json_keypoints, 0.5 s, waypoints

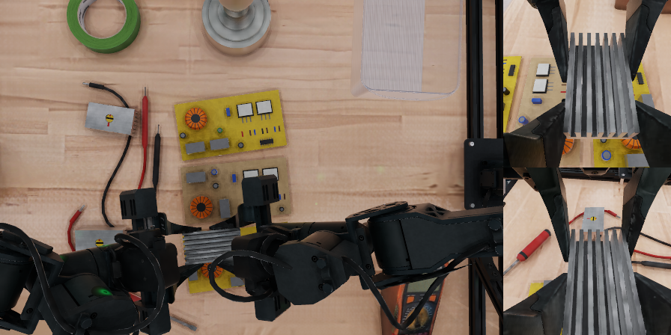R -96 12 145, -9 83 -55, 99 11 0, 44. L -100 50 141, 9 -75 -65, -99 -11 -1, 44. Camera -4 -11 704, 3 -4 -100, 1 -100 4
{"right": {"points": [-85.5, -87.4, 211.4, -127.8, 8.6, 144.9, -64.1, 15.5, 145.2]}, "left": {"points": [-111.1, 140.5, 219.5, -131.8, 46.7, 140.8, -68.2, 53.8, 141.6]}}

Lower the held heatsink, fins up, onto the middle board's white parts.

{"right": {"points": [-59.1, -107.5, 187.2, -80.2, -8.5, 122.0, -60.3, -6.3, 121.9]}, "left": {"points": [-84.7, 119.5, 196.8, -83.6, 28.9, 117.5, -63.7, 31.1, 117.8]}}
